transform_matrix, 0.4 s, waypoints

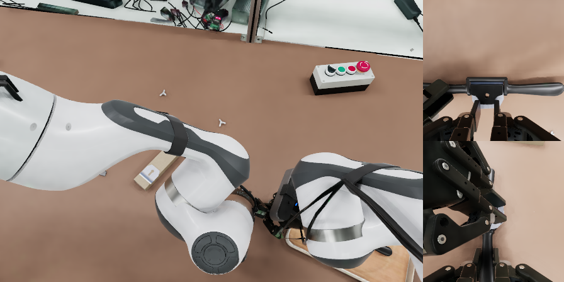R 363 -96 16, 16 55 -82, 96 -28 0, 19. L 393 -39 36, 54 -14 -83, 29 96 2, 22. Camera 158 5 771, 45 8 -89, 17 -98 0
right matrix: 0.232 0.960 0.160 0.363 0.787 -0.282 0.549 -0.096 0.572 -0.001 -0.820 0.016; gripper: 0.019
left matrix: -0.793 0.286 0.537 0.393 0.249 0.958 -0.142 -0.039 -0.555 0.022 -0.831 0.036; gripper: 0.022

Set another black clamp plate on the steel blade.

right matrix: 0.236 0.959 0.159 0.363 0.787 -0.285 0.548 -0.095 0.571 -0.004 -0.821 0.015; gripper: 0.000
left matrix: -0.788 0.287 0.545 0.393 0.248 0.958 -0.145 -0.039 -0.564 0.021 -0.826 0.035; gripper: 0.037
